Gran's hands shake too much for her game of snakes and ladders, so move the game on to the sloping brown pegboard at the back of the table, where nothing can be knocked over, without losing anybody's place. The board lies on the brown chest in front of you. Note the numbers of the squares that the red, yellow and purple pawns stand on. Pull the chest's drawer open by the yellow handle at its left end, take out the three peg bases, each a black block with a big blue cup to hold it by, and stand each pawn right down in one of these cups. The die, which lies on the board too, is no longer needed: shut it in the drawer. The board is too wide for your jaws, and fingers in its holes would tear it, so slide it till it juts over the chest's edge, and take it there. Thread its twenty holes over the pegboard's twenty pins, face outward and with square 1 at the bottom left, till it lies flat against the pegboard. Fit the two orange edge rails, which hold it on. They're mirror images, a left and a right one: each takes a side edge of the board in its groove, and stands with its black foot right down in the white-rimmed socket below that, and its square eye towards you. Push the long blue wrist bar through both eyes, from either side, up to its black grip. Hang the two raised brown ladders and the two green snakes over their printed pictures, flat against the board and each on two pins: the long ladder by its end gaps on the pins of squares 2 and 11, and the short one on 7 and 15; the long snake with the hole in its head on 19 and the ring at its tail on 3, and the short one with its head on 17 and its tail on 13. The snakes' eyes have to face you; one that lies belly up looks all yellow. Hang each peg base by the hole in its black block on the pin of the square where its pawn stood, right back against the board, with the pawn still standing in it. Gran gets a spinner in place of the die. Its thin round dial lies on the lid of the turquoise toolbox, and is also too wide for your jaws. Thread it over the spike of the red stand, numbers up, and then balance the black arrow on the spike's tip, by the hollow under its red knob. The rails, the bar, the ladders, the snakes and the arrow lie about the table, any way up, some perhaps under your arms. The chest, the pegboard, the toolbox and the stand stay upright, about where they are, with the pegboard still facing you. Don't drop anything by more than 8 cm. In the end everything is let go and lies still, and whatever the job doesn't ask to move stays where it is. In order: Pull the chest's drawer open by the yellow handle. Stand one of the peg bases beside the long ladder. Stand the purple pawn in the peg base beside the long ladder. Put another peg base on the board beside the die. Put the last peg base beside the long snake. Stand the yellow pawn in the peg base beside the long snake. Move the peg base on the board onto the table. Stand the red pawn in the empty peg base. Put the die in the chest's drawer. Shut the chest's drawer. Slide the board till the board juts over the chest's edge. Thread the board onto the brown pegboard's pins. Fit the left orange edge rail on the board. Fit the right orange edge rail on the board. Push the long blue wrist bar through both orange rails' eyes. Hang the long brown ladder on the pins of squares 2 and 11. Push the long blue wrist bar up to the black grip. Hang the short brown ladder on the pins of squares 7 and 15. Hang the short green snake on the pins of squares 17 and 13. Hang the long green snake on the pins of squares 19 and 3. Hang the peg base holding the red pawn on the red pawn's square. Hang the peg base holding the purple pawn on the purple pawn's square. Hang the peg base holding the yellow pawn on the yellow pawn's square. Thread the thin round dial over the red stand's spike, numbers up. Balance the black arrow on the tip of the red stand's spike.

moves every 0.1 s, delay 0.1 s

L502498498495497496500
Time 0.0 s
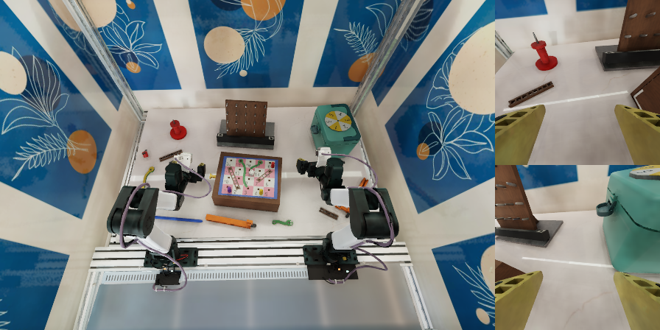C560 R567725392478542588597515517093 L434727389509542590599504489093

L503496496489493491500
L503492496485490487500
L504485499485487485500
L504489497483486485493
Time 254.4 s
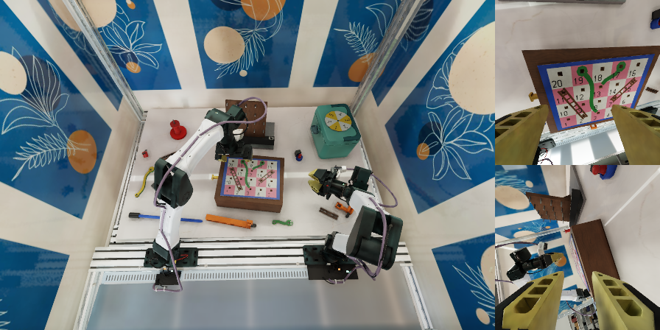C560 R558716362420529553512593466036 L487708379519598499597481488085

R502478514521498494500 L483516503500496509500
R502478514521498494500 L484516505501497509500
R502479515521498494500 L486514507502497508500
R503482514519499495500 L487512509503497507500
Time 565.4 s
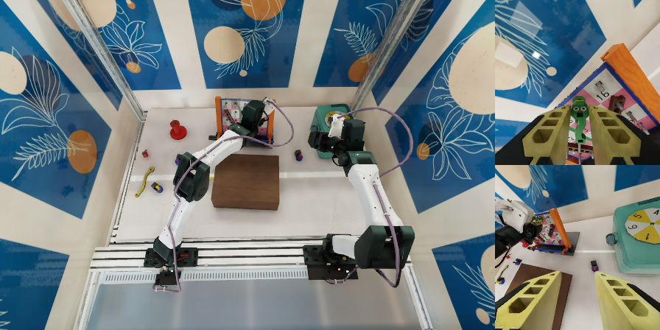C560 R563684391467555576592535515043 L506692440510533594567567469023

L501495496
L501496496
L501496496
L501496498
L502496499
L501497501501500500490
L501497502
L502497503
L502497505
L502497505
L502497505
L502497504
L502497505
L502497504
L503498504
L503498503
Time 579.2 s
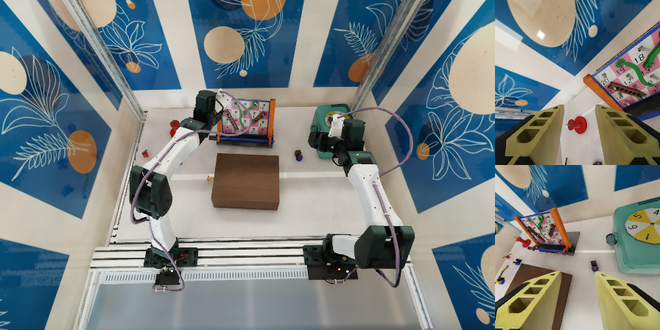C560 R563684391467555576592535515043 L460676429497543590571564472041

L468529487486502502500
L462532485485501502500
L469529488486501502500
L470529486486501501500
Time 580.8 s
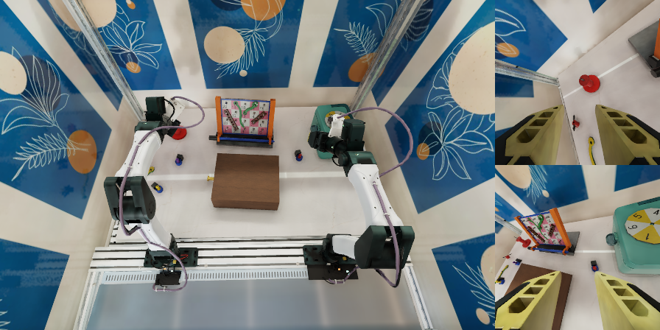C560 R563684391467555576592535515043 L414690418485566574580552470041

L479536475484501494500
L474540472483500492500
L478536475485500493500
L481539474484500492500
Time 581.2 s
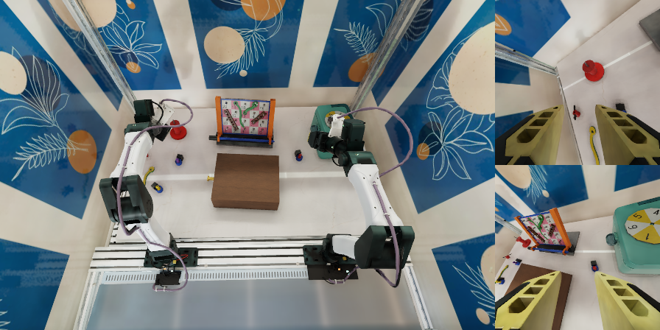C560 R563684391467555576592535515043 L404694413483572568583547471041

L483543473483500491500
L480548470482500489500
L484546473483500490500
L486552473482500489500
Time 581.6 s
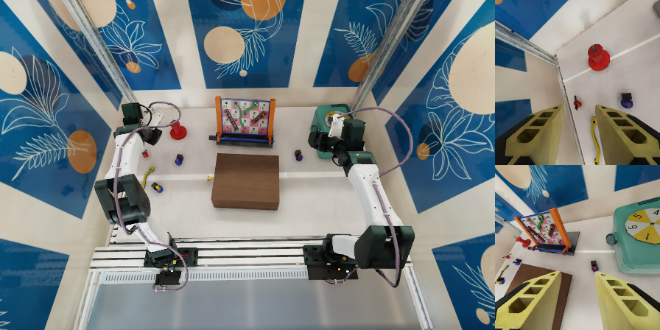C560 R563684391467555576592535515043 L395698408483576563587541474041

L488558473480500488500
L485566471478499486500
L489561473480500487500
L493562472480500486500
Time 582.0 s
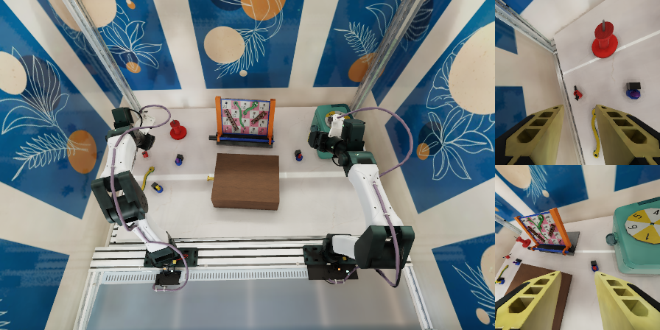C560 R563684391467555576592535515043 L387705404484582555591534476041

L497560473481501486500
L500557476482502486500
L501558475482502486500
L505555477483502487500
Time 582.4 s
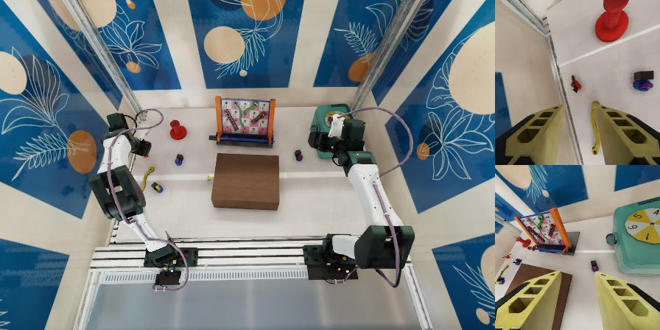C560 R563684391467555576592535515043 L382714400487587548593527477041

L507552478484502487500
L509546479485502488500
L510544479485503489500
L510542479486503489500
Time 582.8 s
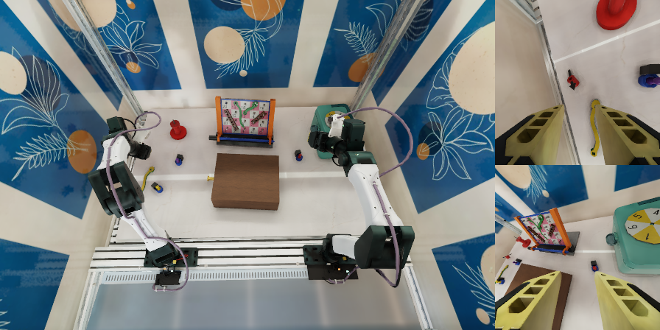C560 R563684391467555576592535515043 L380721399489590543595523477041

L510542480486503489500
L510542479486502489500
L510541479486502489500
L511540479487503489500
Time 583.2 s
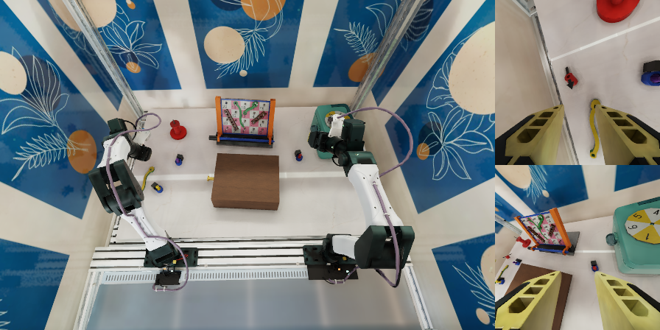C560 R563684391467555576592535515043 L380724398490591541595521476041

L510540479487502489500
L511537480487503489500
L512535480488503489500
L512532481488503490500
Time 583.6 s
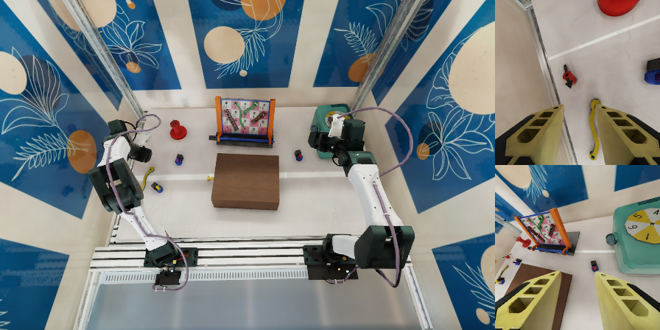C560 R563684391467555576592535515043 L379727398491592538595519476041

L512530481489503490500
L512530481489503490500
L512530481489503490500
L512530481489503490500
L512530481489503490500
L511527482490502492500
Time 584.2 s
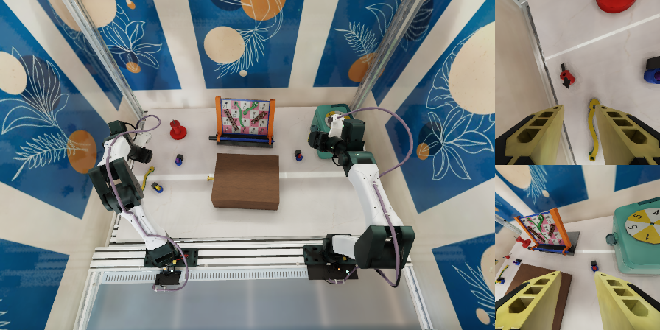C560 R563684391467555576592535515043 L380729397494593536596516475041

L509518486492502494500
L506508491495501497500
L504503496498501498500
L503501497
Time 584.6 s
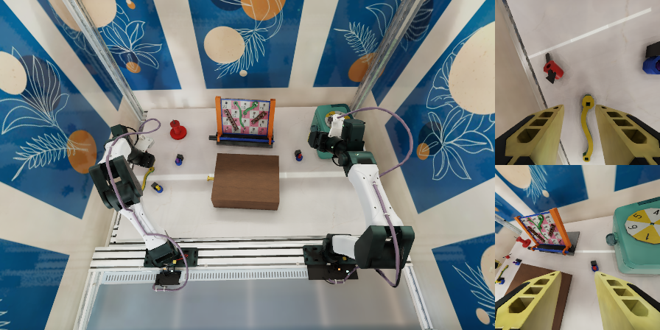C560 R563684391467555576592535515043 L382734394499595530596509473041

L502501498
L502501497
L502502497
L502502497
L502502497
L502502497
L502502497
L502501497
L501501498
L501501498
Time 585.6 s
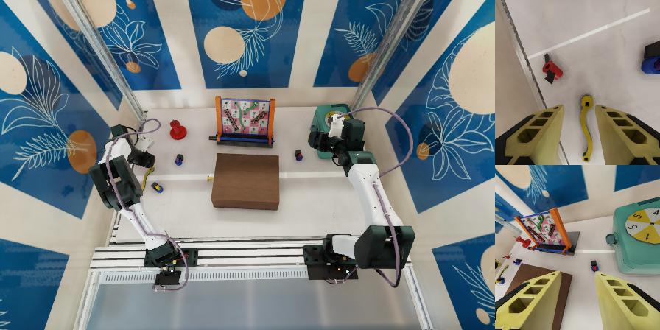C560 R563684391467555576592535515043 L382734394500595530596509473041

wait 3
L502508497498500498500
L503515496496500497500
L505521494495500496500
L505521494495500496500
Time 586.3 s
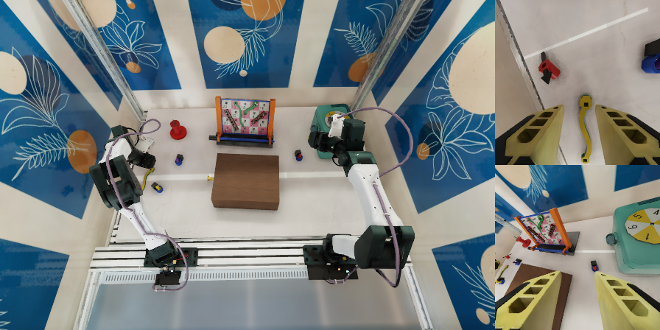C560 R563684391467555576592535515043 L383735393501596529596507472041

L504516495496500497500
L503512497497500498500
L502511497
L502511497498500499500
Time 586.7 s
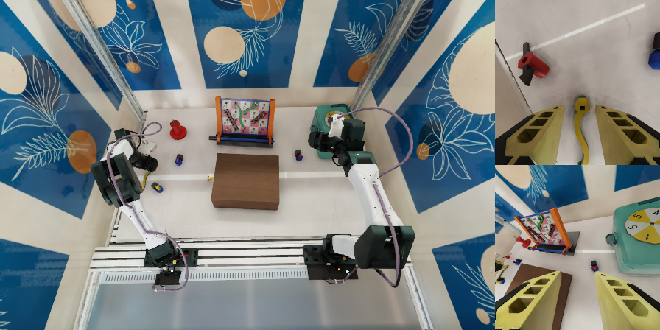C560 R563684391467555576592535515043 L384741392504597525596503472041

L502511497497500498500
L502511498
L501510499498500499500
L501506500
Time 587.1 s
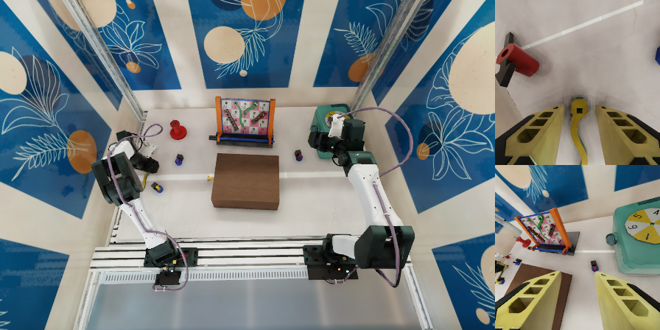C560 R563684391467555576592535515043 L385745390506598521596500472041

L500504500
L500502501
L500502501
L500502501
hold
L500502501
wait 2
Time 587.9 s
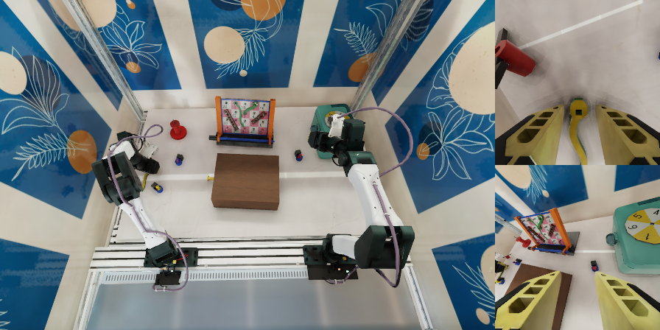C560 R563684391467555576592535515043 L385746390506598520596500472041

hold
hold
L500500500500500500460
L500500500500500500460
L500500500500500500478
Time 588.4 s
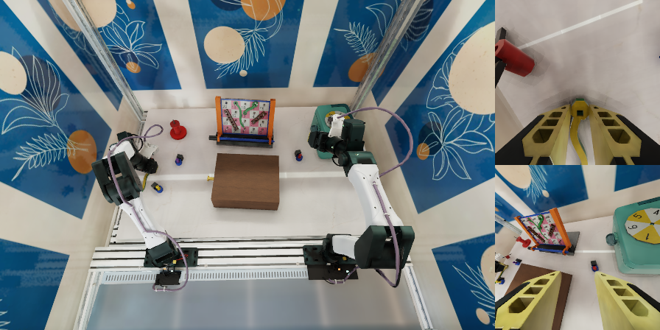C560 R563684391467555576592535515043 L385746390506598520596500472023

L500500500500500500478
L500500500500500500478
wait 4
R490493500504496505500 L499488503503500501490
R479485500508492510500 L498476506505500503490
R470480499511488514495 L497462510509500504490
R465476496512486517495 L495448515513500506490
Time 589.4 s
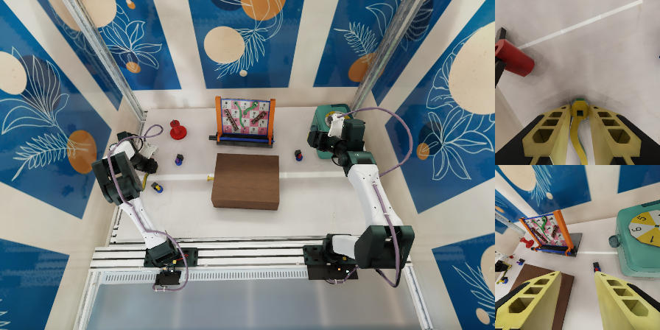C560 R561683392463552577591538518042 L385746390506598520596500472023

R470477495511488514500 L495446516514500506490
R470474492511487514500 L499441521517500506490
R470475490511487513500 L503441524519499505490
R469476488510486514500 L506438527521499505490
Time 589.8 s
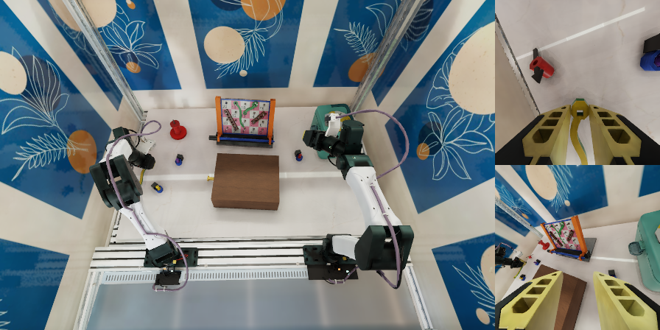C560 R554680392450540576583547530039 L384736392503596529596505472023

R467477485509485514500 L510436531524498504490
R468477483509485514500 L516436533525499502490
R469478482508484513500 L519439532525499500490
R469479479508484513500 L522442530524499498490
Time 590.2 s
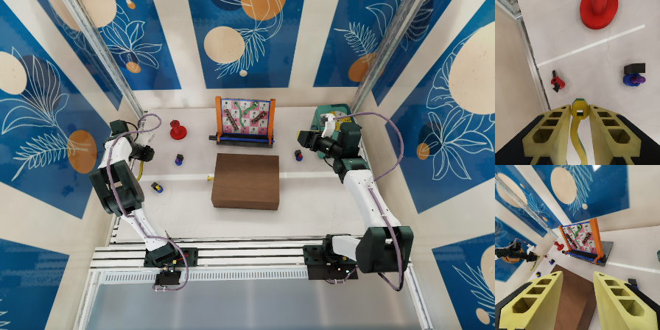C560 R547676390438530572574553541039 L386725398501591542596512473023

R470480478507483513500 L524442528525499497490
R470483476506483512500 L525441528525499497490
R471483474505482512500 L528439527526499496490
R472484471505482511500 L530437527526500495490
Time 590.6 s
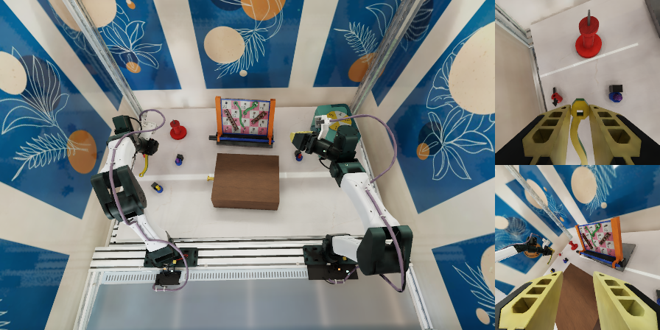C560 R538673385425519563560559554039 L394713404504582557596512475023

R473485470504482511500 L530438525526501494490
R473487468504481510500 L532438523526502492490
R474489467503481510500 L534438521526502491490
R475491466502481509500 L535437520526503491490
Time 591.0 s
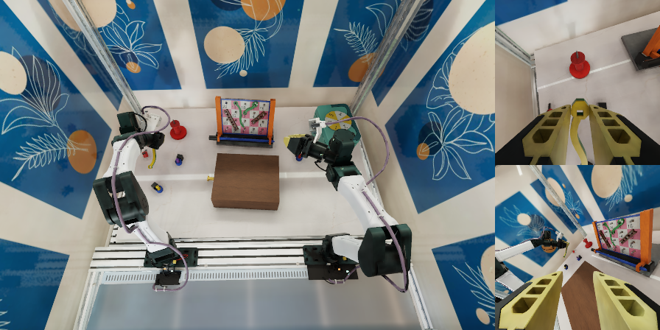C560 R531671380415511552547563562039 L402705409510573567596510475023

R476493465501481508500 L537436518525504490490
R476493463500481508500 L538434515525504490490
R478495463500481507500 L538435513525504490490
R478498463499481506500 L540436509524505489490
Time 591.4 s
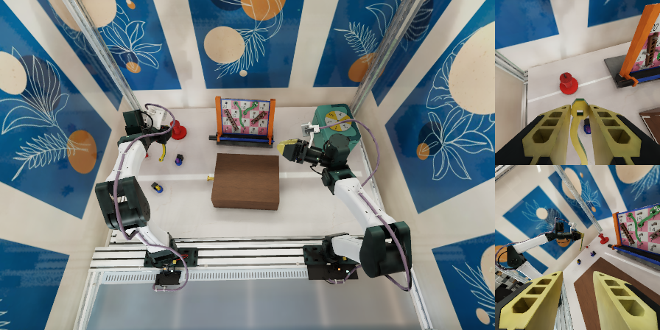C560 R523670370406503535528566569039 L414695413520560577596503472023

R479498463498481505500 L541435507524506488490
R479500464498482505500 L539436505523507487490
R480502467497484504500 L540435502523508487490
R479503471496486503500 L542435499523508486490
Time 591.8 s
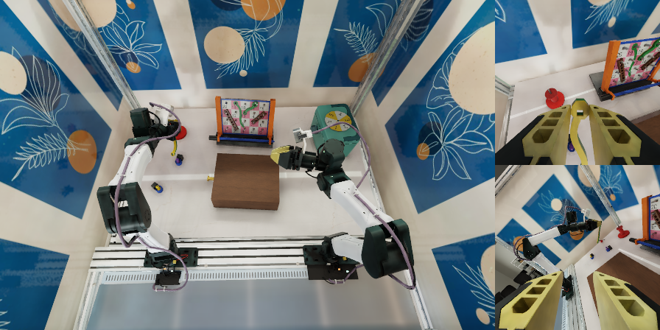C560 R516670361402499519513568572039 L426688414531548582594496467023

R480503476496488502500 L541436497522508487490
R487504484496492501500 L542436493521510486490
R493507491496495500500 L542435491521510486490
R497508496496497500500 L540438489520510486490
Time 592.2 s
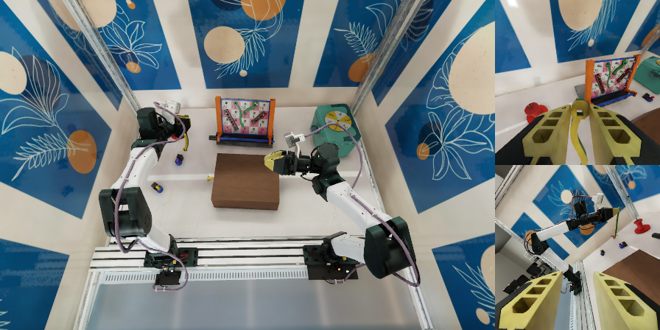C560 R511669354400496508503569573039 L438680414544536583590488458023

R498508496496498499500 L541439485519511486490
R498509497496498499500 L541439482519512485490
R498508496497498499500 L539441481518511486490
R498508496496498499500 L540441478518512486490
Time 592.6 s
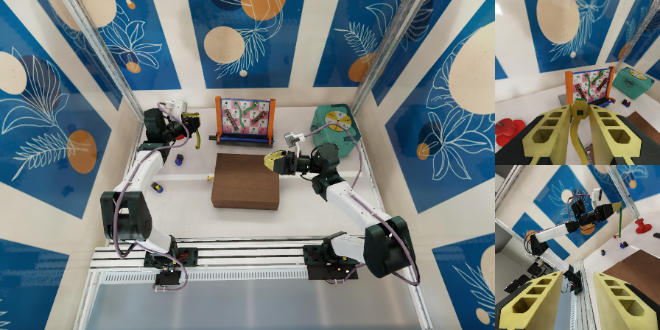C560 R511669354400496507503569573039 L451674410556524579583480448023

R498508497496498499500 L540442475517513485490
R498508497496498499500 L536444474517513486490
R498508497496498499500 L536445471516514486490
R498508497496499499500 L536445468515514485490
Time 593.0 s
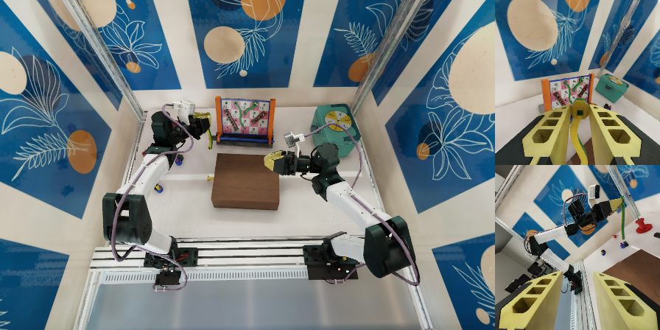C560 R511669354400496507502569573039 L463669406568513572573473437023

R498508497497499499500 L533447467515514486490
R498508498497499499500 L533449464514515486490
R498507498497499499500 L533450461514515486490
R498507498497499499500 L530452462513514487490
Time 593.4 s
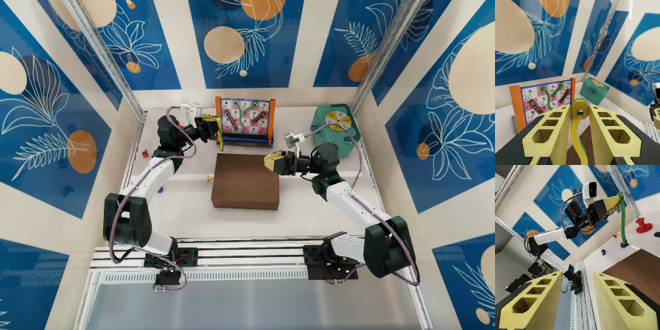C560 R511669354400496507502569572039 L473665399578503562560467427023

R498507498497499499500 L530453459512515487490
R498507498497499499500 L528454457512516487490
R498507498497499499500 L525457458511515487490
R498507498497499499500 L525460455510516487490
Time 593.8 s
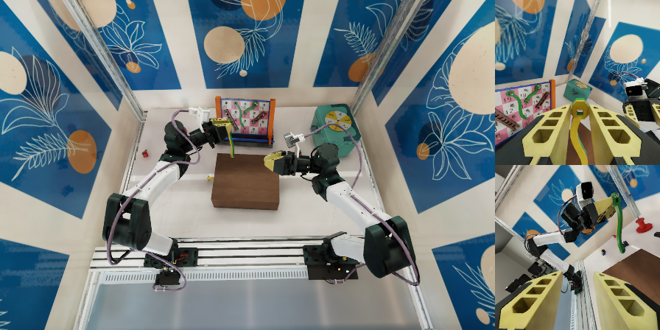C560 R511669354400496507502569572039 L484661390587495549544463418023

R498507498497499499500 L525461453510517487490
R499505499 L522462454510516488490
R499503499 L520463454509515489490
R500502499 L517466457509514490490
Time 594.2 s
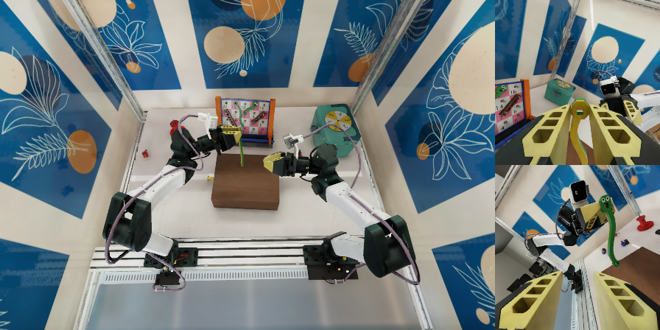C560 R510670354400497506502570572039 L492660380593489536528460413023

R500502499 L514468459508512491490
R500502500 L511469463508511491490
R500502500 L505470472508507492490
R500502499 L503470475508505492490
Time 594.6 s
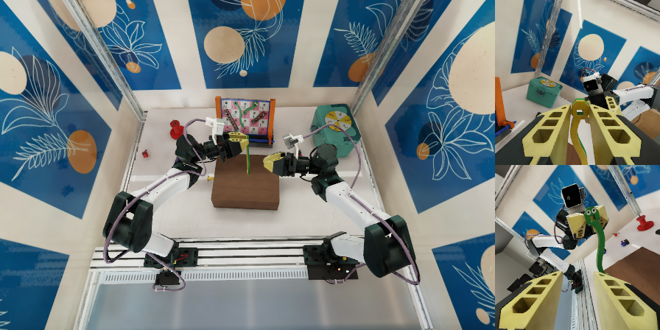C560 R510670354400497506502570572039 L499659371597485521513458410023

R500502499 L502472477508504493490
R500502500 L502474477508504493490
R500502500 L502474478508504494490
R500502500 L501474479508504494490
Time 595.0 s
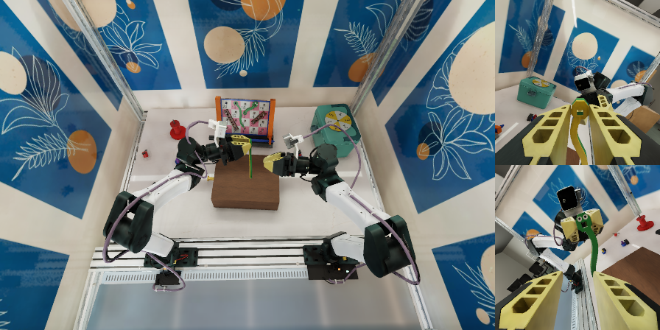C560 R510670354400497506502570572039 L501658367597483516508458410023

R500502500 L501475480507504494490
R500502499 L501475480507503494490
R500502500 L500476481507502494490
R500502500 L499476484507501494490
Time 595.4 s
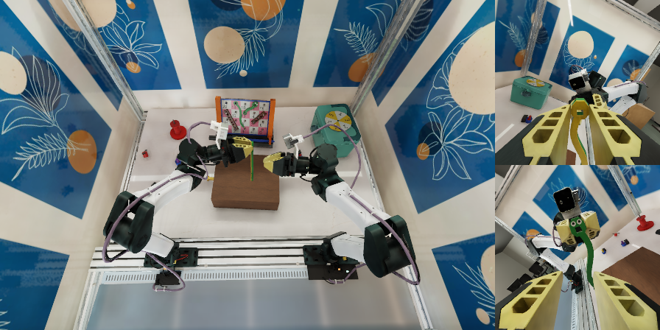C560 R510670354400497506502570572039 L503658364598482512504458409023

R500502500 L497475487507501494490
R500502500 L496474488508500494490
R500502500 L496475488507500494490
R500502500 L496475489507500494490
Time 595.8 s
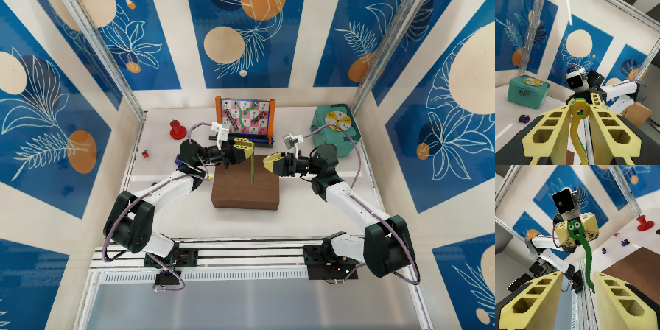C560 R510670354400497506502570572039 L503658363598482511502458409023

L496475489507500494490
L496476489507499494490
L496476490507499494490
L496476490507499494490
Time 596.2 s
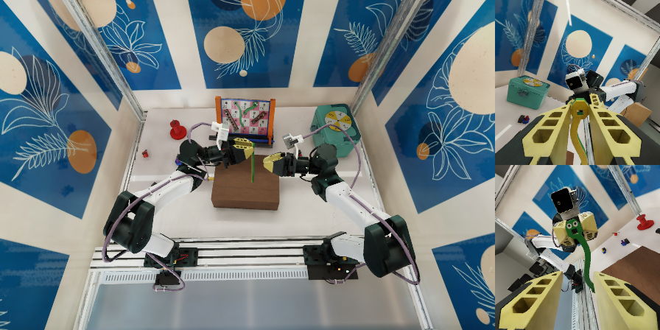C560 R510671354400497506502570571039 L503658363598482511502458409023

L496476490507499494490
L496476490507499494490
L496476490507499495490
L496477490507499495490
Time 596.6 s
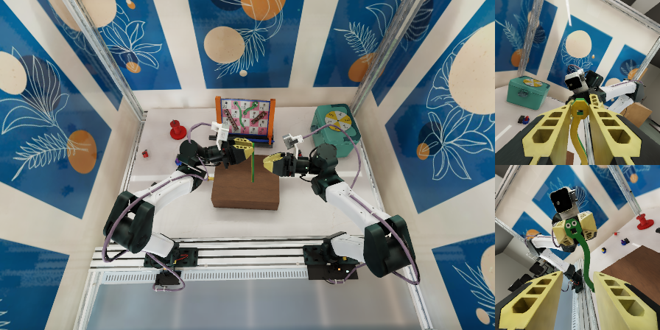C560 R510671354400497506502571571039 L503658363598482510502458409023

L496477490507499495490
L496477490506499495490
L496477490506499495490
L496477490506499495490
L496477490506499495490
L500500500500500500490
L500500500
L501503502
L501503502
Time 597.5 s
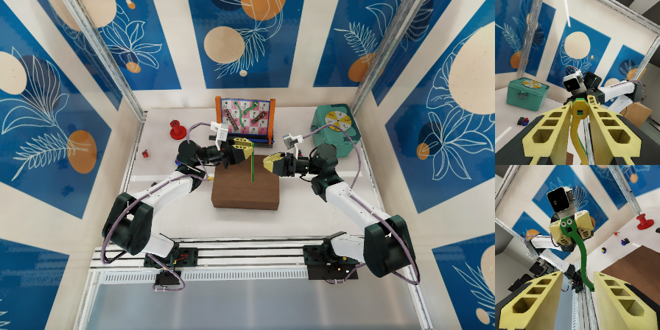C560 R510671354400497506502571571039 L503656362598481510501459409023

L501503502
L501503502
L501503502
L501503502
L501503502
L501502502
L501502502
L500501501
L500501501
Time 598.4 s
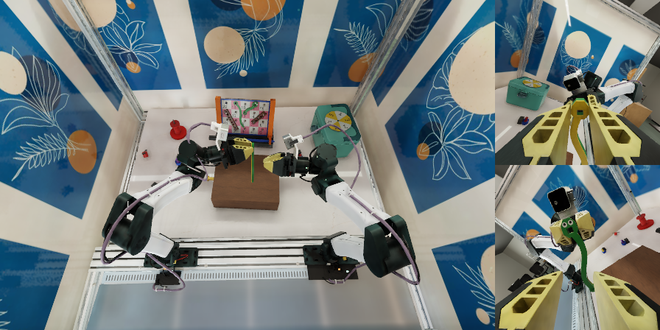C560 R510671354400497506502571571039 L503657362598481510502459409023

hold
hold
hold
hold
L500500500
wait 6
L499496498501500499490
L499493497502500498490
L498490496503499497490
L498488495504499497490
L497487495505499496490
L497484494505499496490
L496481493506499495490
L496481493506499495490
